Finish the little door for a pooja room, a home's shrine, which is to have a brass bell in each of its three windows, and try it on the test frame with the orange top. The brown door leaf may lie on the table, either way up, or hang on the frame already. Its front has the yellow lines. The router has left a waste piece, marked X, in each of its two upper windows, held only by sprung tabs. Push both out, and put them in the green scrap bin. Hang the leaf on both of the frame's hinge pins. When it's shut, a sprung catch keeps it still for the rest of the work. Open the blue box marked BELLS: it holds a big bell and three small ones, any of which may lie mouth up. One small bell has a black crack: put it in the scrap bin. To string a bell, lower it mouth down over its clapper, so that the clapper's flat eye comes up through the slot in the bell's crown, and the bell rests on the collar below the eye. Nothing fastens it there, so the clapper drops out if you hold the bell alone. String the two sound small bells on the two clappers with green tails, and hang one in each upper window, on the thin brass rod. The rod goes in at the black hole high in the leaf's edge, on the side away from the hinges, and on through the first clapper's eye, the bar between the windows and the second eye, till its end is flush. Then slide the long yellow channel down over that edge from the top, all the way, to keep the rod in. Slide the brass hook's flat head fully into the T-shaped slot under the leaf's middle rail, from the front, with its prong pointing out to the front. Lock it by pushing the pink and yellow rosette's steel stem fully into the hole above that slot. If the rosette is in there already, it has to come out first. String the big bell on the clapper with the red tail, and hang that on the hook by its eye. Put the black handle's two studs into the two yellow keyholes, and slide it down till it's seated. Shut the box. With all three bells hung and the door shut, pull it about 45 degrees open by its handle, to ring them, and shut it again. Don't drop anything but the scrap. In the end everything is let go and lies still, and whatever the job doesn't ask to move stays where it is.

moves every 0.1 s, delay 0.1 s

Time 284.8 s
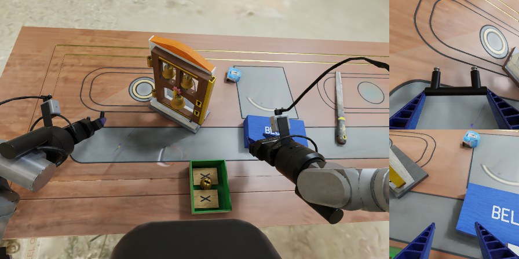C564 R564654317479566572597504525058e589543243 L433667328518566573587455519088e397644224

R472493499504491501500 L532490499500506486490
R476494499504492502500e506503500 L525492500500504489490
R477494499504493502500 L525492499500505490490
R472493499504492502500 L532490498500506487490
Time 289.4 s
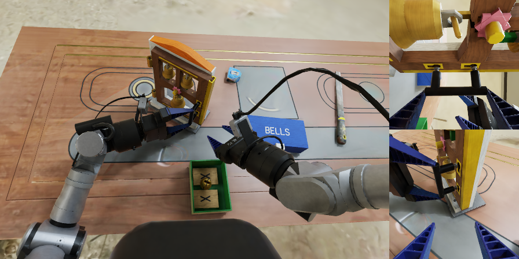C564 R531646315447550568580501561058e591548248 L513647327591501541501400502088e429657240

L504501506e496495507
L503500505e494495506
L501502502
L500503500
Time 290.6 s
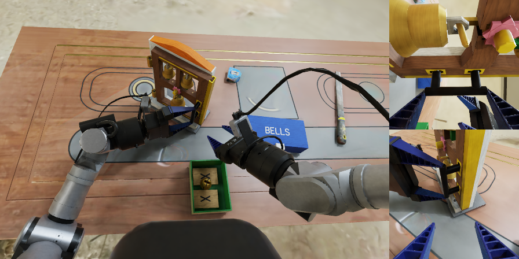C564 R531646315447550568579501561058e591548248 L515649329591501541500400501088e428655242

hold
hold
hold
L500501499500500500508
hold
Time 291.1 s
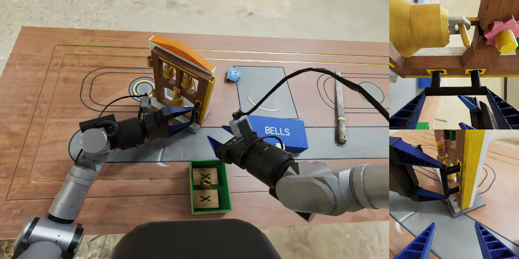C564 R531646315447550568579501561058e591548248 L515649329591501541501400501088e428655242

hold
hold
hold
L500502500500500500514
L500504500500500500508
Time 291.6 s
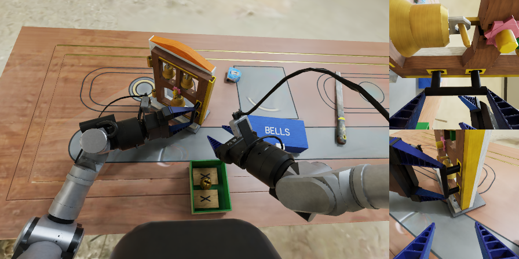C564 R531646315447550568579501561058e591548248 L515649329591501541501400501093e428656242

L500505500
L500505500
L500505500
L500505500
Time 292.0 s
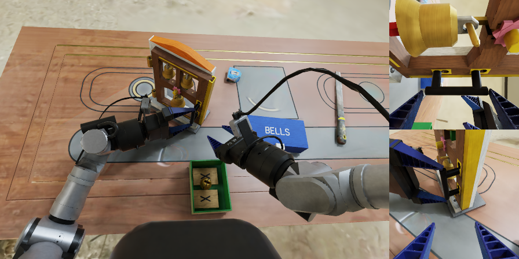C564 R531646315447550568579501561058e591548248 L515651329591501541501400501096e428656241

L500503500
hold
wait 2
L499499500
L499496500
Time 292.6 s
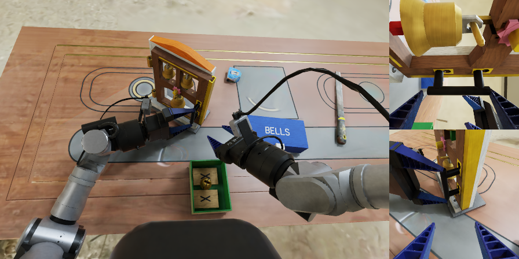C564 R531646315447550568579501561058e591548248 L515652329591501541500400501096e429656241

L500496500501500501484
L500497500501500500484
L500499501500500500491
L500500501500500500493
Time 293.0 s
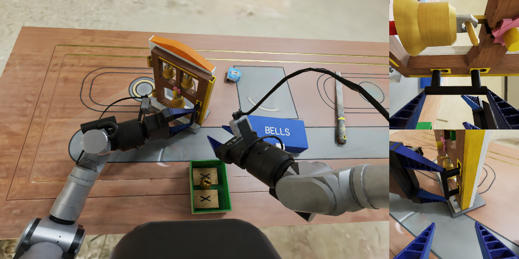C564 R531646315447550568579501561058e591548248 L515651329591501541500400501088e428656241

L500500501500500500493
L500500500500500500493
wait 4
L496500497500501500490
L493500494500502500490
L486500488500505501490
L481500485501507501490
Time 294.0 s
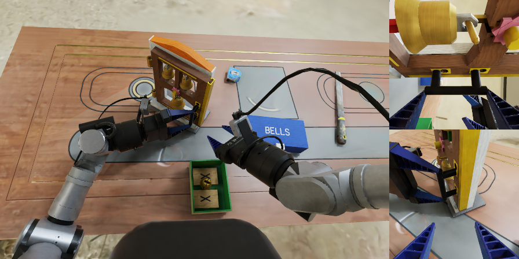C564 R531646315447550568579501561058e591548248 L512651326593501537501400501088e426655241

L475500483501508500490
L471500483500508500490
L469501485500508500490
L468500487500509500490
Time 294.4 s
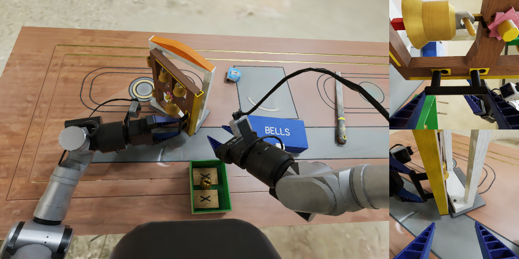C564 R531646315447550568579501561058e591548248 L502651318597501524501400500088e421653241

L470500491500508500490
L474500495500506500490
L479500497499505500490
L488500500
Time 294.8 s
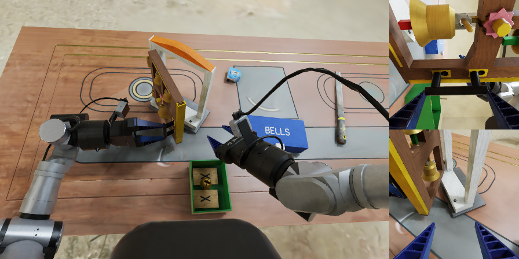C564 R531646315447550568579501561058e591548248 L491651314599500513500400500088e417650243

L490500501500502501490
L488500500500502500490
L487500501500502500490
L490500501
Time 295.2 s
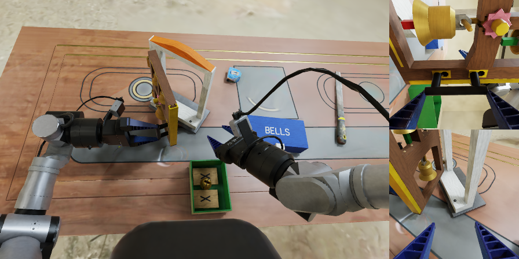C564 R531646315447550568579501561058e591548248 L488651313600500510500400500088e416647245

L491500501500501501490
L491500501500502501490
L491500501
L492500501500501500490
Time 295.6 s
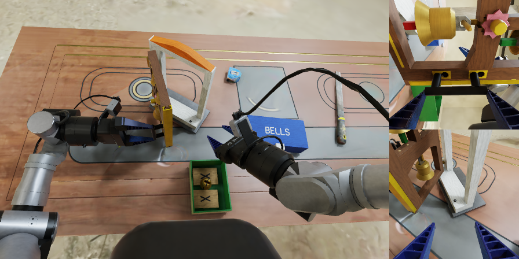C564 R531646315447550568579501561058e591548248 L484651313600501507501400500088e415645247

L495500501
L498500502
L499500502
L499500502
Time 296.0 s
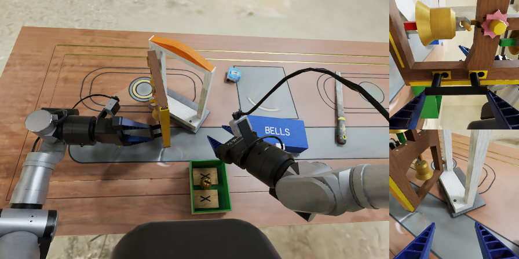C564 R531646315447550568579501561058e591548248 L483651313600501506501400500088e415645248

L499500502
L499500502
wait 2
L513500504500496500490
L526500506500492501490
L532500506500491500490
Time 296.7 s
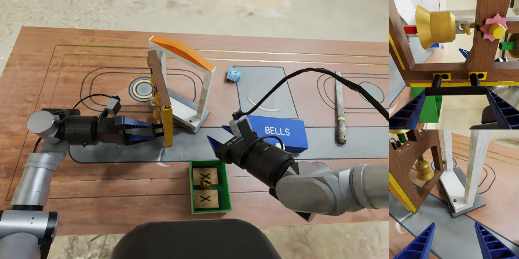C564 R531646315447550568579501561058e591548248 L488651315599501512501400501088e416647246

L532500507500491500490
L532500509500492500490
L530500511501492500490
L528500513501491500490
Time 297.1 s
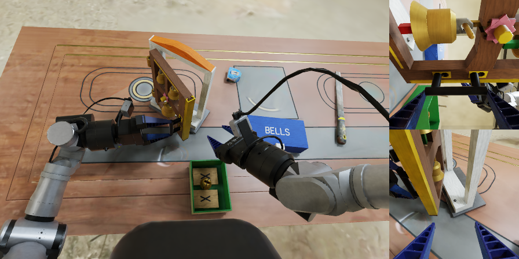C564 R531646315447550568579501561058e591548248 L501651319597501525501400501088e420652241

L525500513500492500490
L517500509500495500490
L513500507500496500490
L513500507500497500490
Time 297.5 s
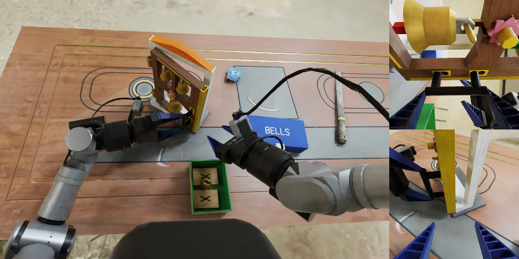C564 R531646315447550568579501561058e591548248 L509651324594501534501400501088e424655241

L512500507500497501490
L507500503
L506500502501499500490
L506500503
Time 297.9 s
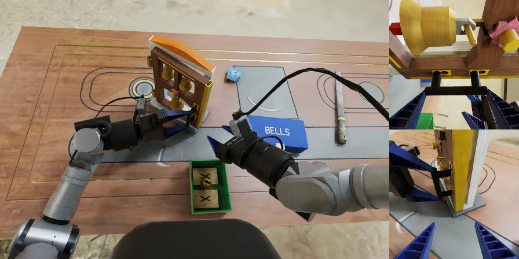C564 R531646315447550568579501561058e591548248 L511651327593501537501400501088e426655241

L507500503500499500490
L507500503500498500490
L507500503
L506500503500499500490
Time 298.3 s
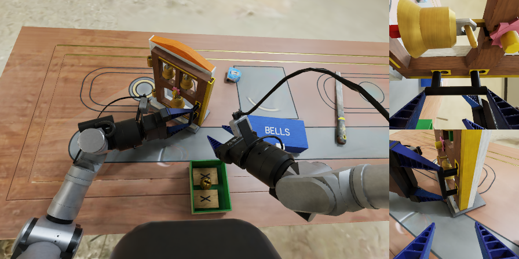C564 R531646315447550568579501561058e591548248 L513651329592501540501400501088e427655242

L505500502
L503500500
L502500499
L502500499
